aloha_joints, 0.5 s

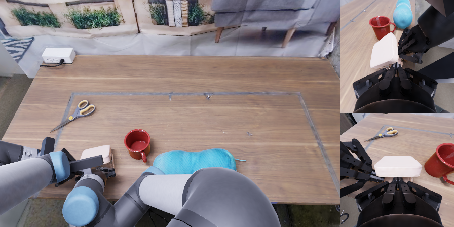R joints -129 -52 112 -183 -112 29, 391 297 36, 61 17 -77, 26 -96 0, 1. L joints -161 -74 132 -139 -131 103, 383 353 52, 11 -66 -74, -99 -17 1, 2. Camera 91 47 795, 58 0 -81, 1 -100 0
[-2.803, -1.292, 2.300, -2.422, -2.295, 1.791, 0.03, -2.257, -0.909, 1.947, -3.196, -1.946, 0.505, 0.01]

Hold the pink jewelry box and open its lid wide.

[-2.822, -1.324, 2.231, -2.342, -2.297, 1.768, 0.02, -2.257, -0.909, 1.948, -3.195, -1.946, 0.505, 0.00]
